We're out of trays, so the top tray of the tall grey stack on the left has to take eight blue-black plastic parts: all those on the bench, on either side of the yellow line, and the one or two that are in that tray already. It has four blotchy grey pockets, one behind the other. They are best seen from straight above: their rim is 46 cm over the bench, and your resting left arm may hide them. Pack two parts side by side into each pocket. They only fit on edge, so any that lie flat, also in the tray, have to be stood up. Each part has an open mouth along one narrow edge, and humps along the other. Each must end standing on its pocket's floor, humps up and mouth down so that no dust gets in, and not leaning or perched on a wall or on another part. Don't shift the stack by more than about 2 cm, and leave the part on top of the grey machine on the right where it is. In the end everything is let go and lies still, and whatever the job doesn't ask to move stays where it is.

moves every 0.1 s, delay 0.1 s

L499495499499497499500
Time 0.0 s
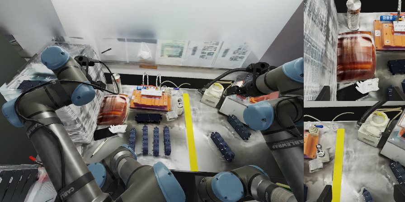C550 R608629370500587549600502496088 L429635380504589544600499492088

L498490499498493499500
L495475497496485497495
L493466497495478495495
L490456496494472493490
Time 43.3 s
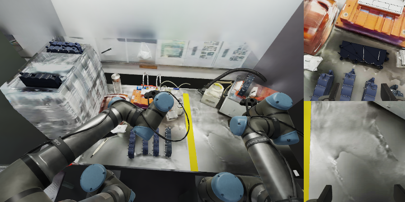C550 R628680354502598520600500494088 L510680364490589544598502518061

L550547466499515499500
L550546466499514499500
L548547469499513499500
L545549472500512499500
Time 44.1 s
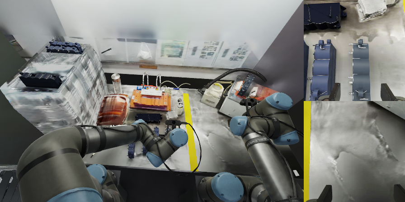C550 R628680354501598520600500494088 L533712349502590544600500495061

L500512502
L500505501
hold
hold
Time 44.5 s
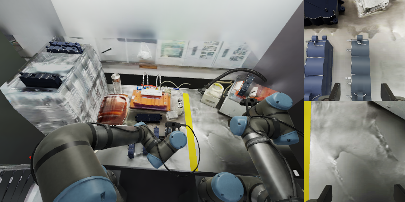C550 R628680353501598520600500494088 L533714349502590544600500495061

hold
L500503503
L501507505
L501512506
L501514504
L500514502
L500513502
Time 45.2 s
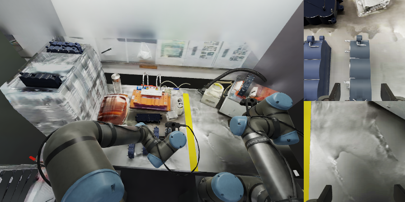C550 R628680353501598520600500494088 L534719351502590544600500495061

L500508501
L500504501
L500500500500500500460
L500500500500500500460
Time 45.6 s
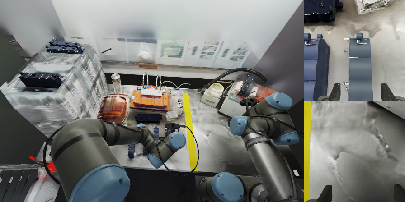C550 R628680353501598520600500494088 L534721351502590544600500495061

L500500500500500500460
L500500500500500500460
L500500500500500500466
L500500500500500500466
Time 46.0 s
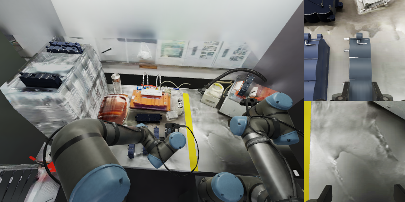C550 R628680353501598520600500494088 L534721351502590544600500495034

L500500500500500500466
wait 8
L500493500
L500486500
L500465500
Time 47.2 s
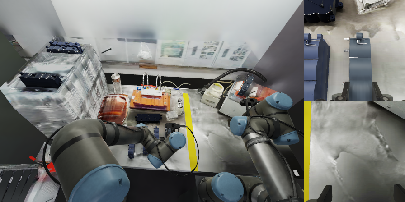C550 R628680353501598520600500494088 L534718351502590544600500495034

L500451500
L497432502500498500490
L495427504
L483425513500492500490
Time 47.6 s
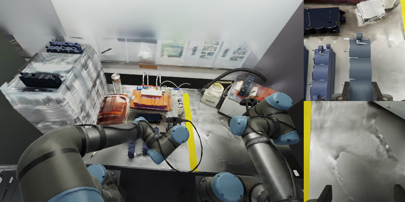C550 R628680353501598520600500494088 L533698352501590543600500496034

L473430520500488500490
L459438528500482500490
L455444532501480500490
L450448534501477500490
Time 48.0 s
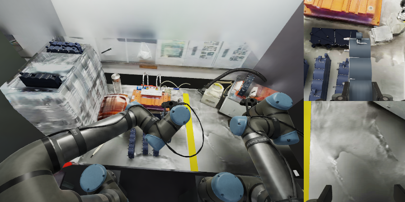C550 R628680353501598520600500494088 L521675361493590543599500515034

L450448534501476500490
L450448534500476500490
L450448534500476500490
L450448535500476500490
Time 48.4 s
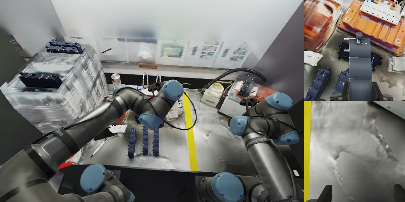C550 R628680353501598520600500494088 L504657373481590539590500543034

L450449534500476500490
L450450534500476500490
L450449533500475501490
L450449534500475501490
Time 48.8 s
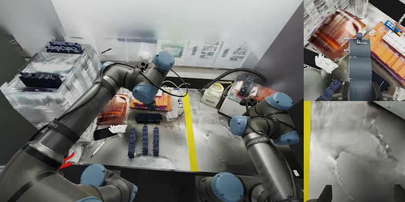C550 R628680353501598520600500494088 L487638386470590532573500568034

L450449534500475500490
L450450534500476500490
L450449533500476500490
L450450533500476501490
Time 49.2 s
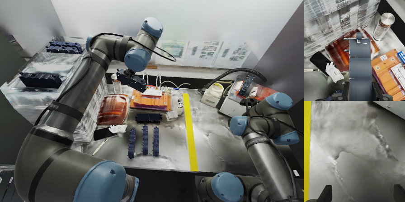C550 R628680353501598520600500494088 L469620399462590522549500587034

L450450533500476500490
L446454533500478500490
L443456532500480500490
L437465528500484500490
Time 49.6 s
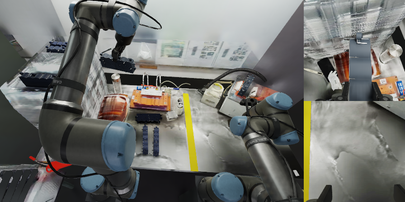C550 R628680353501598520600500494088 L451603412457590511523500597034

L433470526499486500490
L427482521499490500490
L426488520499492500490
L424498514500495500490
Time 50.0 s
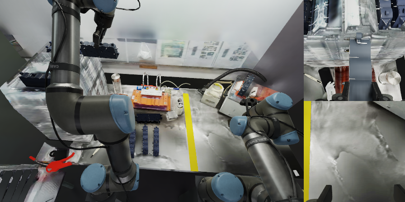C550 R628680353501598520600500494088 L426594421456590503509501600034

L423502514
L422507510
L423508510
L423509510
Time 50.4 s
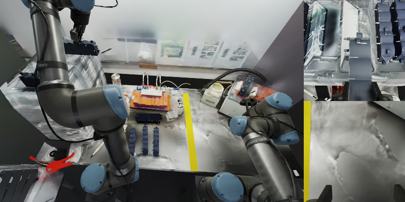C550 R628680353501598520600500494088 L395596426456590503506500600034

L423509510
L429508509
L435507508
L455505506
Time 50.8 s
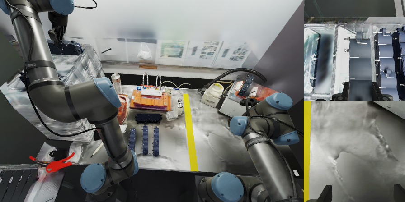C550 R628680353501598520600500494088 L371599430456590503506500600034

L469503504
L487501502
L493500501
hold
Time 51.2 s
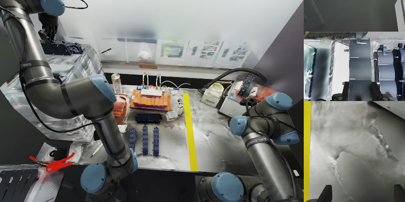C550 R628680353501598520600500494088 L365600431456590503506500600034

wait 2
L500505501
L501512502
L501518501
L502518500
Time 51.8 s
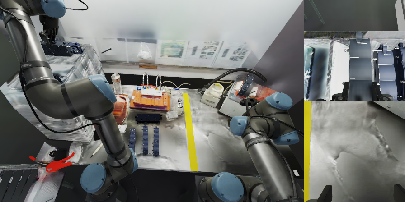C550 R628680353501598520600500494088 L365604432456590503506500600034

L501519501
L501519503
L501518504
L501516504
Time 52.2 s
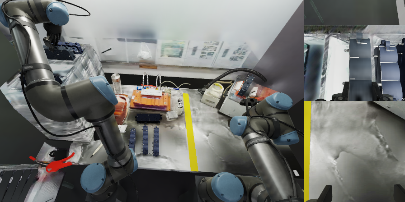C550 R628680353501598520600500494088 L365611433456590503506500600034

L501514502
L501512501
L501510499
L501509499
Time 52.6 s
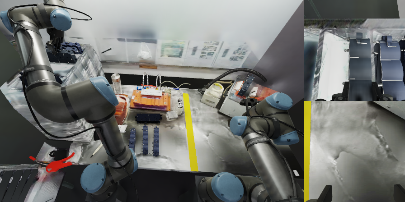C550 R628680353501598520600500494088 L365616433456590503506500600034

L501505499
L501502499
hold
hold
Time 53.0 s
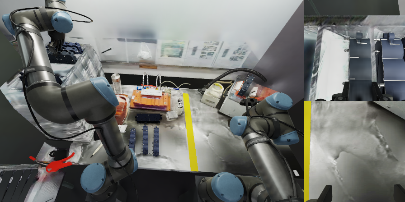C550 R628680353501598520600500494088 L365617433456590503506500600034

L501499499500500500514
L501499499500500500506
L500499500500500500506
hold
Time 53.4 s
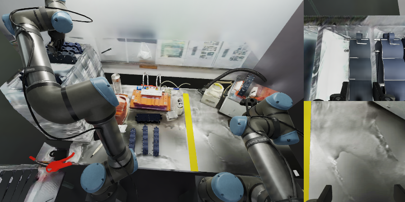C550 R628680353501598520600500494088 L365617433456590503506500600040

hold
hold
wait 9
L500493500
L501486500
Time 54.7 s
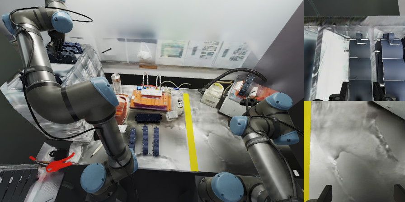C550 R628680353501598520600500494088 L365615433456590503506500600040

L504473499
L507465499
L522471494500504500500
L534483490500507500500
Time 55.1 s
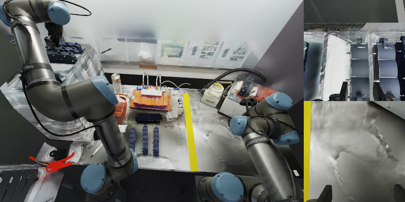C550 R628680353501598520600500494088 L368605433456590503507500600040

L555495482499512500507
L565494480500513500507
L575497476499515499512
L575497476500515499505
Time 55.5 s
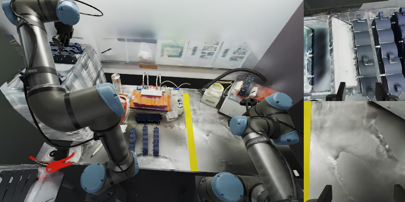C550 R628680353501598520600500494088 L389604425458590508522501597047

L574498475500516499509
L574500475500516499505
L572507474500516499508
L572514473500517499500
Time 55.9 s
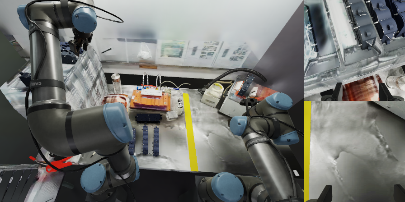C550 R628680353501598520600500494088 L419606414462591516543502590058

L567524470500517499505
L564530469499517499500
L557541468499517499500
L553546468500517499500
